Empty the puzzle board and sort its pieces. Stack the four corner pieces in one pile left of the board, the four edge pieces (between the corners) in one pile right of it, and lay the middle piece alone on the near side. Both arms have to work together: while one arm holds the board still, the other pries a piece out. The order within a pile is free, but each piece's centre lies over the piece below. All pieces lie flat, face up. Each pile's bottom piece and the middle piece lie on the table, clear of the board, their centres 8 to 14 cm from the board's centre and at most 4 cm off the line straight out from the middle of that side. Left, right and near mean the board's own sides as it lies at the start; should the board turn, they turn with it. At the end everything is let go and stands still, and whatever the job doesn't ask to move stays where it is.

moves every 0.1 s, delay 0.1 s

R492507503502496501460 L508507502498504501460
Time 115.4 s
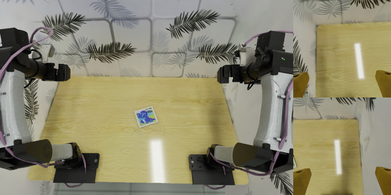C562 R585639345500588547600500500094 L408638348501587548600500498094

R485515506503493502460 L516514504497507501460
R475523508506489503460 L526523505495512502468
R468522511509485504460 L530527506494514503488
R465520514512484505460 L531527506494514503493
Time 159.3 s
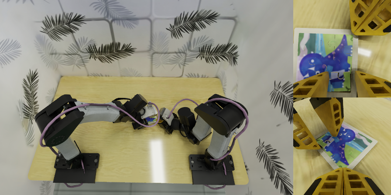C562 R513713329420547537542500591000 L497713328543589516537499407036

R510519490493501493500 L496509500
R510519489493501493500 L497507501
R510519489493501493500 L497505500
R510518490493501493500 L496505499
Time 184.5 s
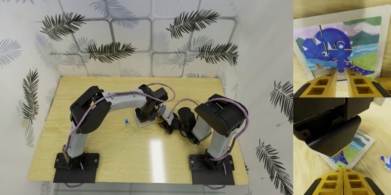C562 R513713329420547537543501590000 L500715329502600499597498525014

R509518489494500493500 L495497501
R510518490494500493500 L495497500
R510518490494500493500 L495497500
R510518490494500493500 L496497499
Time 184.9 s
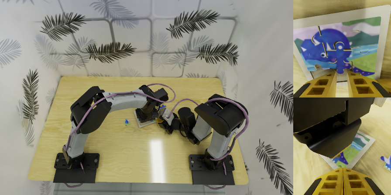C562 R513713329420547537543501590000 L500715329501600500597499525014

R509518489494500493500 L496497499
R509518489494500493500 L497497499
R509518489494500493500 L499497499
R509518489494500493500 L500497500
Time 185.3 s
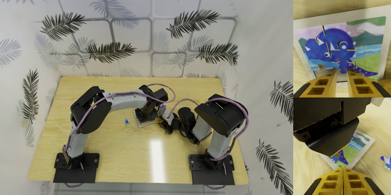C562 R513713329420547537543501590000 L499715329500600499597501525014

R509518489494500493500 L501497500
R510518490494500493500 L501497500
R510518490494500493500 L501497500
R510519490494500493500 L501497501
R509518489494500493500 L501497501
R509518489494500493500 L501498500
R509518489494500493500 L501498500
R510518489494500493500
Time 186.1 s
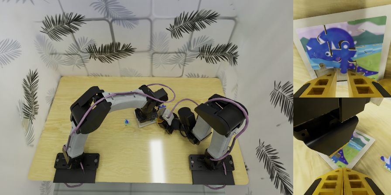C562 R513713329420547537543501590000 L499714329500600500597500525014

R510518490494500493500
R510518489494500493500
R509518489494500493500
R509518489494500493500 L501503501500504500500
R509518489494500493500 L502506501500507500500
R510518490494500493500 L502507501500508501500
R510518490494500493500 L501507501500507501500
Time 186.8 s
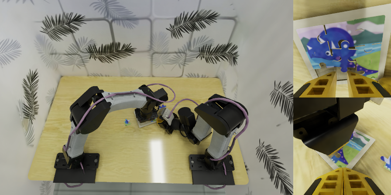C562 R513713329420547537543501590000 L499714329500600500597500523014

R510518490494500493500 L501507501500505501500
R509518489494500493500 L501507501500503501500
R509518489494500493500 L501507501
R509518489494500493500 L501507501
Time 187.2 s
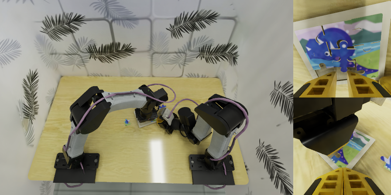C562 R513713329420547537543501590000 L499714329500600500598500520014

R509518489494500493500 L501507501
R509518489494500493500 L501507501
R510518490494500493500 L501506501
R510518490494500493500 L501505501
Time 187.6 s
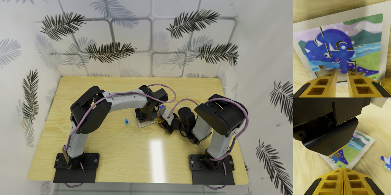C562 R513713329420547537543501590000 L499715329499600500598501519014

R510518490494500493500 L501503501500500500491
R509518489494500493500 L501502500500500500491
R509518489494500493500 L499502500
R509518489494500493500 L498502499
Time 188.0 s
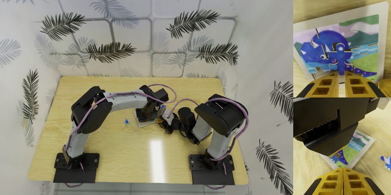C562 R513713329420547537543501590000 L500715329500600500598500518007

R510518490494500493500 L498502499
R510518490494500493500 L498502499
R509518489494500493500 L498502499
R509518489494500493500 L498502499
R509518489494500493500 L498502499
R510518490494500493500 L498502499
R510518490494500493500 L499502499
R510518489494500493500 L499502499
R509518489494500493500 L499502499
R509518489494500493500 L498502499
R509518489494500493500 L499498499499501501500
R510518489494500493500 L500493499499503501500
R510518490494500493500 L500487499499503501500
R510518490494500493500 L500481499
R509518489494500493500 L500481500
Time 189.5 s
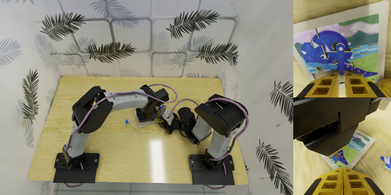C562 R513713329420547537543501590000 L499715329498600499599502517007

R509518489493500493500 L501483500
R509518489494500493500 L501485500
R509519489494500493500 L502486501
R509518489494500493500 L503486502
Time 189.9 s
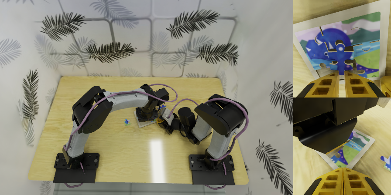C562 R513713329420547537543501590000 L499714329497600498599504516007

R510518490494500493500 L504486502501500497500
R510518490494500493500 L504487502501500497500
R510518490493500493500 L504489501501500497500
R509518489493500493500 L503490501
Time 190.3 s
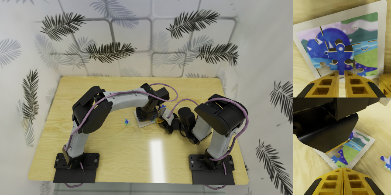C562 R513713329420547537543501590000 L499713329497600498599504516007

R509518489494500493500 L503491500
R509518489493500493500 L503493501
R509518489493500493500 L502496500
R509518489493500493500
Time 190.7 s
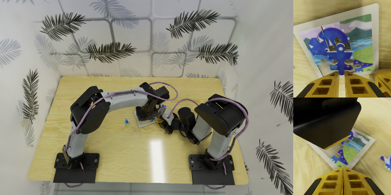C562 R513713329420547537543501590000 L500710329499600499599501516007

R509518489493500493500
R509518489493500493500
R509519489493500493500
R509518489493500493500
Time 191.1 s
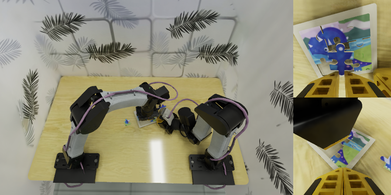C562 R513713329420547537543501590000 L500710329499600499599501516007

R509518489493500493500
R509518489493500493500 L498497494
R510519489493500493500 L497492489
R510518490493500493500 L495490477500503500500
R509518489493500493500 L493491465500506501500
R509518489493500493500 L494497456499511502500
R509518489493500493500 L497501454499514502500
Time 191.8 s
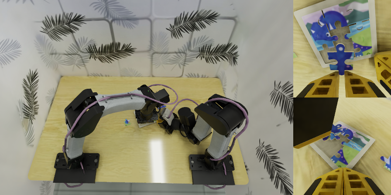C562 R513713329420547537543501590000 L499706322500600500600500510007

R509519489493500493500 L498504469500510502500
R509518489493500493500 L501507474500511501500
R509518489493500493500 L504508477500511500500
R509518489493500493500 L504508480500511500500
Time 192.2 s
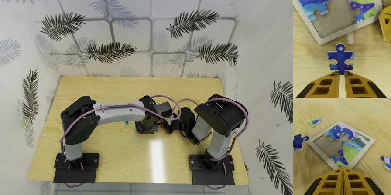C562 R513713329420547537543501590000 L499706310499600499600501497007

R509518489493500493500 L506510482501510500500
R509518489493500493500 L506511486501509499500
R509518489493500493500 L504512490501507500500
R509518489493500493500 L501515495500504500500
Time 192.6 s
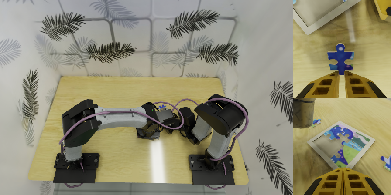C562 R513713329420547537543501590000 L501708304499600499599501486007

R509518489493500493500 L500516498
R510519489493500493500 L498518500
R510518489493500493500 L498517500
R509518489494500493500 L499518500
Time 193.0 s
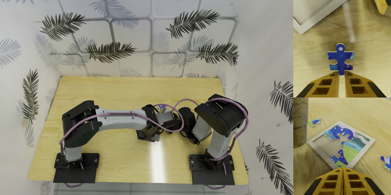C562 R513713329420547537543501590000 L502710304501600500599499484007

R509518489493500493500 L498520499
R509518489493500493500 L497520499
R510518489493500493500 L496519499500500503500
R509518489493500493500 L496517499500500504500
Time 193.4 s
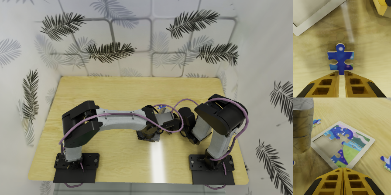C562 R513713329420547537543501590000 L502710304502600500599498484007

R509519489493500493500 L496517499499500504500
R509518489493500493500 L495516499499500504500
R509518489493500493500 L496516499499500504500
R509518489493500493500 L496513499500500503500
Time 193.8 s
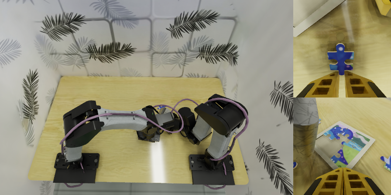C562 R513713329420547537543501590000 L502712304501600500599499484007

R509518489493500493500 L497508500
R509518489493500493500 L499503500
R509518489493500493500
R509518489493500493500
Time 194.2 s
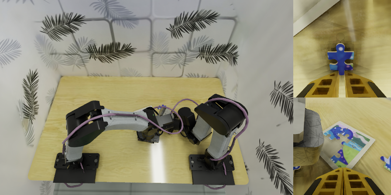C562 R513713329420547537543501590000 L501715303499600499599501484007

R509518489493500493500
R509518489494500493500
R510518489493500493500
R510518490493500493500
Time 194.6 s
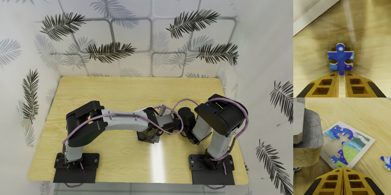C562 R513713329420547537543501590000 L501715303499600499599501483007

R510518490493500493500
R509518489493500493500
R509518489493500493500 L500500500500500500511
R509518489493500493500 L500499500500500500511
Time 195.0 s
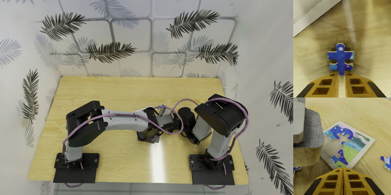C562 R513713329420547537543501590000 L501715303499600500599501483008

R509518489493500493500 L500499500500500500508
R509518489493500493500
R509519489493500493500
R509518489493500493500
R509518489494500493500 L499493502
R509518489494500493500 L498486504
R509518489493500493500 L497481510501504499500
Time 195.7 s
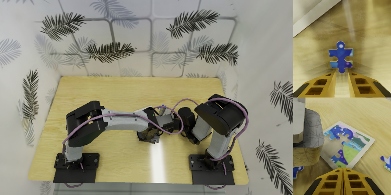C562 R513713329420547537543501590000 L501715303498600500599502483017

R510518490493500493500 L497476515503508497500
R510518490494500493500 L497474523506515494500
R509518489493500493500 L496472529508520492500
R509518489493500493500 L497475533510524491500
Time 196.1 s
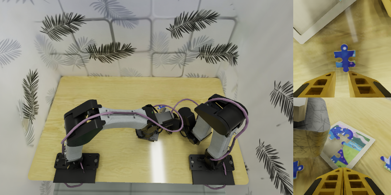C562 R513713329420547537543501590000 L500712307499600501597501475017

R509518489493500493500 L497480535511526491500
R509518489493500493500 L499486536511527491500
R509518489493500493500 L502487538512528490500
R509518489493500493500 L506488538513529489500
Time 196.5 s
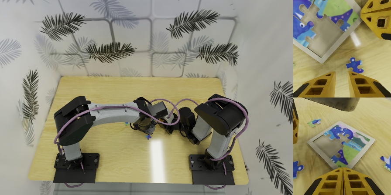C562 R513713329420547537543501590000 L498708316506599508589498455017

R509518489493500493500 L509488538513529488500
R509518489493500493500 L512489536513530487500
R509518489494500493500 L514490535513530486500
R509519489493500493500 L516491530513530486500
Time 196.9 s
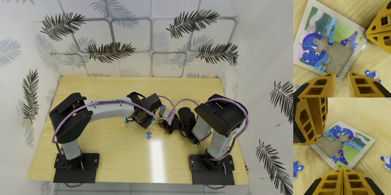C562 R513713329420547537543501590000 L497710327516598514572498431017

R509518489493500493500 L518491527513530485500
R510518490493500493500 L519492521512527486500
R510518490493500493500 L518493516510523487500
R509518489493500493500 L516495512508516489500
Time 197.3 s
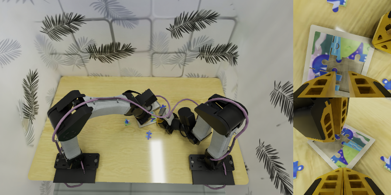C562 R513713329420547537543501590000 L498712333525596516556500417017

R509518488493500493500 L514496508505510490500
R509518489493500493500 L511498506504506492500
R509519489493500493500 L510499505502504493500
R509519489493500493500 L509501504501503494500
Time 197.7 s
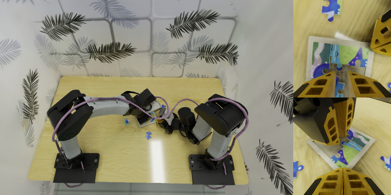C562 R513713329420547537543501590000 L500713334530594518548501412017

R509518489493500493500 L508503504501503494500
R509518489494500493500 L507504503501502494500
R509518489493500493500 L507503502500502495500
R510518490493500493500 L507500502500502495500
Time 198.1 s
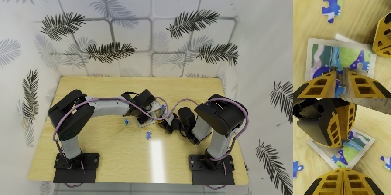C562 R513713329420547537543501590000 L500714335531593518548501412017

R510518490493500493500 L508498503500502495500
R509518489493500493500 L508496503501502495500
R509518489493500493500 L507496503501502495500
R509518489493500493500 L506497503500502496500
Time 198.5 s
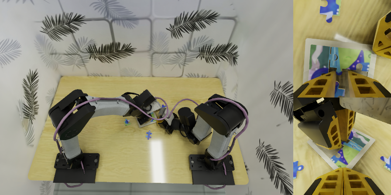C562 R513713329420547537543501590000 L500714335532593518547501412017

R509518489493500493500 L505497502500501496500
R509518489493500493500 L504497501
R509519489493500493500 L502498500
R509519489493500493500
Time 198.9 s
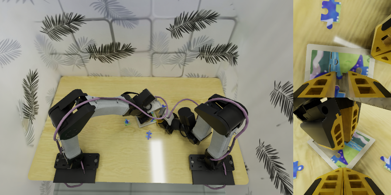C562 R513713329420547537543501590000 L502714336536592518546499411017

R509518489493500493500
R509519489493500493500 L498500499
R509518489493500493500 L498500499
R509518489493500493500
R509518489493500493500
R509518489493500493500
R509518489493500493500
R510519489493500493500 L498502500500500501500
R510519489493500493500 L497504500499500502500
R509518489493500493500 L496507500
R509518489493500493500 L496507500
R509518489493500493500 L496507500
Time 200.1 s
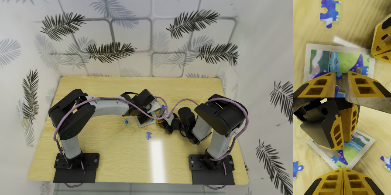C562 R513713329420547537543501590000 L501714335536592517546499411017

R509519489493500493500 L497506500
R509519489493500493500 L498505501
R509518489493500493500 L498505501
R509518489493500493500 L499505501499500501496
R509519489493500493500 L499504501
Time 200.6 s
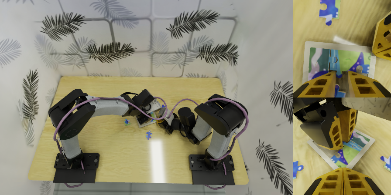C562 R513713329420547537543501590000 L501715335535592517546499411016

R509518489493500493500 L499504500
R509518489493500493500 L500504500
R509518489493500493500 L500504500
R509518489493500493500 L500504500
R510518490493500493500 L499503499499500501492
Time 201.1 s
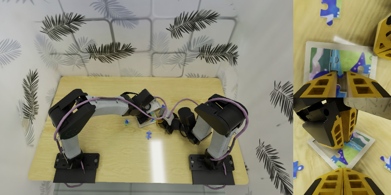C562 R513713329420547537543501590000 L501715335536592517546499411014

R510519490493500493500 L499503499499500501492
R509519489493500493500 L499504498
R509518489493500493500 L499504497
R509518489493500493500 L499503497
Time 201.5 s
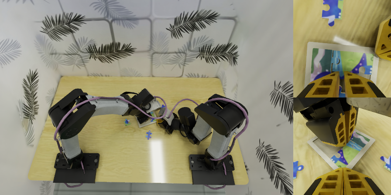C562 R513713329420547537543501590000 L501715336536592517546499411006

R509519489493500493500 L499504497
R509518489493500493500 L499503497
R509519489493500493500 L499503497
R509519489493500493500 L499503497
R509518489493500493500 L499503498
R509518489493500493500 L499503497
R509519489493500493500 L499503498
R509518489493500493500 L499503497
R509518489493500493500 L499504497
R509518489493500493500 L500498499499499501500
R509518489493500493500 L500493500499498500500
R509518489493500493500 L500487500
R510519489493500493500 L500481500
R510518489493500493500 L501481500
R509518489493500493500 L502482501
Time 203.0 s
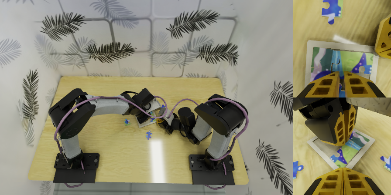C562 R513713329420547537543501590000 L500715336534593516546499411006

R509519489493500493500 L503483501501498497500
R509519489493500493500 L503484501502499497500
R509518489493500493500 L503484501502499497500
R509518489493500493500 L503484501502498497500
R509519489493500493500 L503485501502499497500
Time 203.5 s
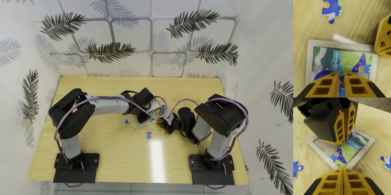C562 R513713329420547537543501590000 L500714336533593516546498411006

R509518489493500493500 L503487502502499497500
R509518489493500493500 L503493502
R509519489493500493500 L503497501
R509519489493500493500 L502500501
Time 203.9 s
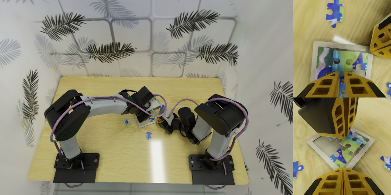C562 R513713329420547537543501590000 L500710336535592517547498412006

R509518489493500493500 L502500502
R510518489493500493500 L501500502
R510518489493500493500 L502500502
R509519489493500493500 L502500501
R509519489493500493500 L502500502
R509518489493500493500 L501500502
R509518489493500493500 L501500502
R509518489493500493500
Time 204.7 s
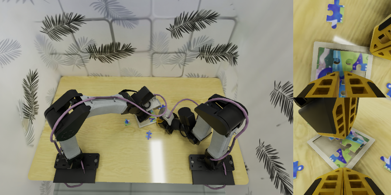C562 R513713329420547537543501590000 L501710336536592518548498412006

R509518489493500493500
R509518489493500493500
R509519489493500493500
R509519489493500493500 L502495504
R509518489493500493500 L504489508
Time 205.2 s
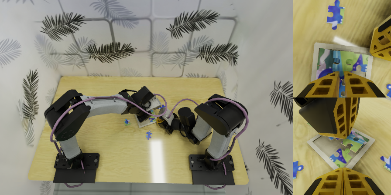C562 R513713329420547537543501590000 L501710336536591518548498412006

R509518489493500493500 L510487515499502501500
R510519489493500493500 L511492518498504503500
R510519490493500493500 L513502518497507504500
R509519489493500493500 L514511515495511506500
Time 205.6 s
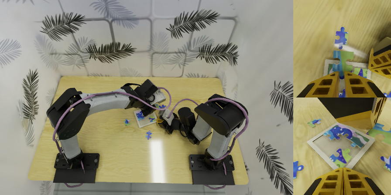C562 R513713329420547537543501590000 L509702344540589521546500411006

R509518489493500493500 L516517508495513506500
R509518489493500493500 L517518504495514505500
R509518489493500493500 L509517499495512505500
R509519489493500493500 L506519496495510504500
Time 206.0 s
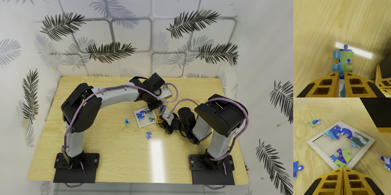C562 R513713329420547537543501590000 L516704349540590516537500407006

R509519489493500493500 L504520494496509504500
R509518489493500493500 L502520494496507503500
R509518489493500493500 L500521493496505503500
R509519489493500493500 L499520493496504503500
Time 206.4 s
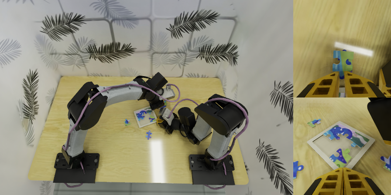C562 R513713329420547537543501590000 L518707349540591514532500405006

R509518489493500493500 L499520494497504502500
R509518489493500493500 L499519495497503502500
R509518489493500493500 L499519495497503501500
R510518489493500493500 L498520494497503501500
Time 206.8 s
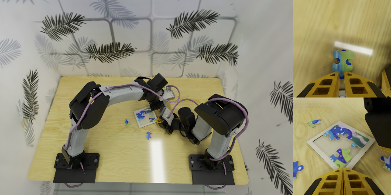C562 R513713329420547537543501590000 L518709349539591513532500405006

R510518489493500493500 L498520493497503502500
R509519489493500493500 L496520492497503502500
R509518489493500493500 L495519491496502503500
R509518489493500493500 L494518492496502503500
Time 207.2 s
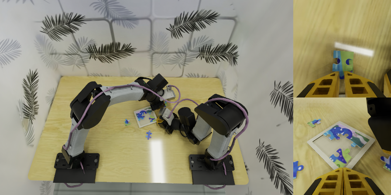C562 R513713329420547537543501590000 L519709350540590514531500405006

R509518489493500493500 L494518492496502503500
R509519489493500493500 L494518492496502503500
R509518489493500493500 L495516492496502503500
R509518489493500493500 L496510494497502502500
